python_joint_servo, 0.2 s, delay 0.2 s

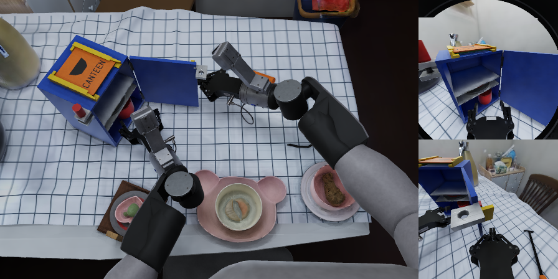R joints 42 12 -52 -54 26 11 28, 582 91 93, 45 77 -44, 86 -50 0, 0. L joints 0 11 30 -88 -25 3 59, 491 251 71, 80 50 -33, 52 -85 -1, 68. Camera 116 73 856, 37 -1 -93, -1 -100 0
right.servo_j([0.725, 0.208, -0.903, -0.946, 0.459, 0.193, 0.494])
right.gripper.move(0.000)
left.servo_j([-0.006, 0.185, 0.519, -1.540, -0.440, 0.058, 1.031])
left.gripper.move(0.068)

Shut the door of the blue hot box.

left.servo_j([0.044, 0.210, 0.519, -1.608, -0.455, 0.062, 1.015])
left.gripper.move(0.070)
